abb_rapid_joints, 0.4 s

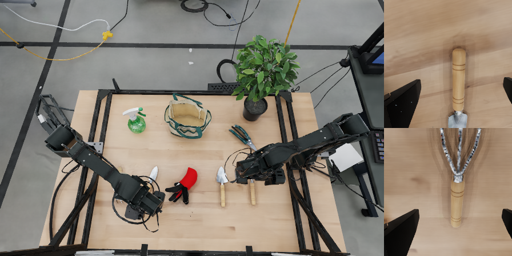R joints 17 80 47 -54 -13 107, -105 -256 71, -23 0 -97, 0 -100 0, 78. L joints -32 102 69 -58 0 69, -166 203 62, 1 2 -100, 21 98 2, 78. Camera -291 4 1015, 42 1 -91, 1 -100 0
T_ROB_R: MoveAbsJ [17.3,79.6,47.3,-53.8,-13.0,107.5], vmax, fine, tool0;
T_ROB_R: g_MoveTo 78.5;
T_ROB_L: MoveAbsJ [-32.4,102.2,69.1,-58.5,0.3,69.2], vmax, fine, tool0;
T_ROB_L: g_MoveTo 78.3;

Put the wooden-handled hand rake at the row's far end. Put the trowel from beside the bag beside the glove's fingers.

T_ROB_R: MoveAbsJ [17.4,79.3,47.9,-54.8,-13.0,107.5], vmax, fine, tool0;
T_ROB_R: g_MoveTo 79.6;
T_ROB_L: MoveAbsJ [-32.4,101.9,69.6,-59.2,0.3,69.2], vmax, fine, tool0;
T_ROB_L: g_MoveTo 79.8;
